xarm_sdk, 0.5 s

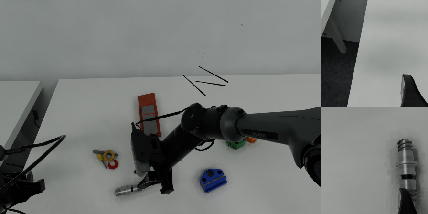R 291 95 41, -15 63 -76, 97 23 0, 31. L 259 336 122, 70 9 -71, 13 -99 0, 26. Camera 25 29 580, 67 2 -74, -2 -100 -5
right.set_servo_cartesian([290.5, 94.9, 41.4, 179.8, -40.6, 103.3])
right.set_gripper_position(261)
left.set_servo_cartesian([259.1, 335.5, 121.9, -179.6, -44.8, 7.2])
left.set_gripper_position(218)

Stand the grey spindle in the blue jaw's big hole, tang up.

right.set_servo_cartesian([286.2, 100.3, 39.0, 180.2, -40.9, 103.6])
right.set_gripper_position(256)
left.set_servo_cartesian([258.8, 335.7, 121.8, -179.6, -44.8, 7.2])
left.set_gripper_position(222)
